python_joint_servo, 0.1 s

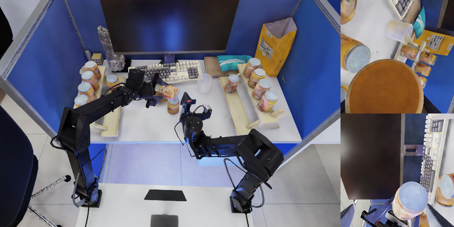R joints 45 92 37 58 39 89, 375 -69 213, 99 13 0, 0 0 -100, 87. L joints -25 106 80 -7 24 -83, 453 22 184, 51 -71 -49, 43 -28 86, 64. Camera -181 -23 925, 56 2 -83, 4 -100 1
right.servo_j([0.791, 1.607, 0.643, 1.016, 0.675, 1.548])
right.gripper.move(0.087)
left.servo_j([-0.434, 1.844, 1.399, -0.115, 0.417, -1.445])
left.gripper.move(0.064)

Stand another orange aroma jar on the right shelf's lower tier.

right.gripper.move(0.088)
left.servo_j([-0.494, 1.871, 1.496, -0.114, 0.414, -1.579])
left.gripper.move(0.023)
